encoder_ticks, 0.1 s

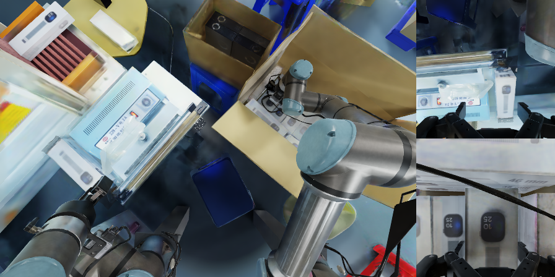R joints 82 -29 85 -146 -90 32, 704 -229 -210, 0 1 -100, 64 77 1, 88. L joints 56 -147 136 -82 -65 -80, 258 393 250, 30 32 -90, -73 68 0, 88. Camera 343 73 780, 14 3 -99, 5 -100 -2
2983,1720,3012,391,1029,2412,88,2681,371,3591,1110,1313,1134,88

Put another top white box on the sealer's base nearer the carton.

2990,1713,3031,378,1028,2418,88,2681,371,3591,1110,1313,1134,88
